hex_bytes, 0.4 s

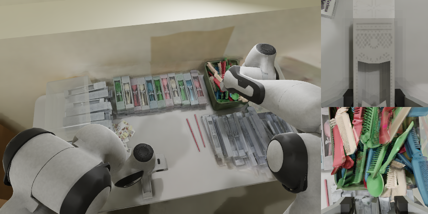R 381 875 549, 0 100 1, 100 0 10, 47. L -48 1036 216, -2 100 -2, 99 2 15, 40. Camera 1062, 2 88 47, 100 -2 0

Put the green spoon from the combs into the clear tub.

8008008008008008005E78017FF7FD800800800371
